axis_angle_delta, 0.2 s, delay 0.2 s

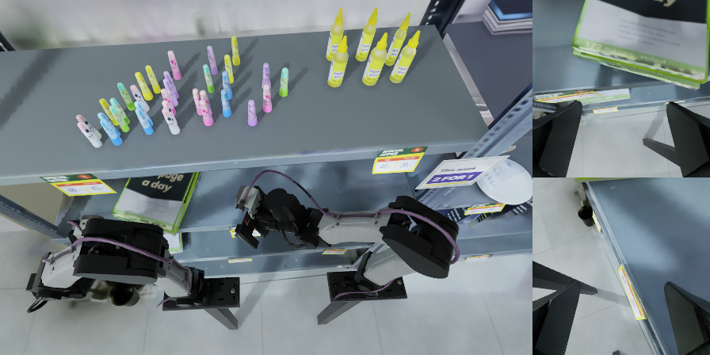R 176 106 87, 34 83 -45, 93 -38 0, 87. L 139 453 92, 90 -11 -43, -9 -99 6, 87. Camera -171 49 931, 50 -1 -87, -5 -100 -1

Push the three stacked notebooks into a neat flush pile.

done
